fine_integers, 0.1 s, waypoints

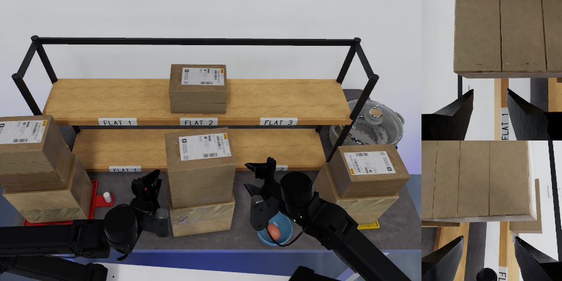R 210 -124 347, 73 58 -37, 42 6 91, 59. L 191 109 355, 95 -31 -8, -9 -1 -100, 38. Camera -246 -16 1084, 61 -1 -79, 2 -100 2
21010,-12421,34744,12348,19781,14899,5879,19149,10891,35495,-11269,14949,-14164,3751

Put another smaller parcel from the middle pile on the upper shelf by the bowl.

23936,-10276,34971,12213,19850,14918,5906,20484,9754,35773,-11290,15141,-14258,3758
